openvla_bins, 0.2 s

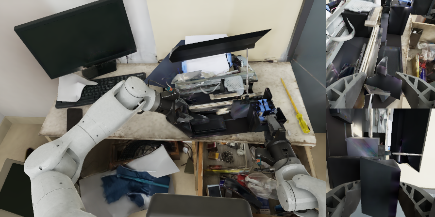R 363 51 815, -5 -72 69, -14 -68 -72, 49. L 98 14 922, 81 24 54, 19 77 -61, 50. Camera 863, -14 -58 -80

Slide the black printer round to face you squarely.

127 129 127 128 129 129 89 127 127 129 128 128 129 159
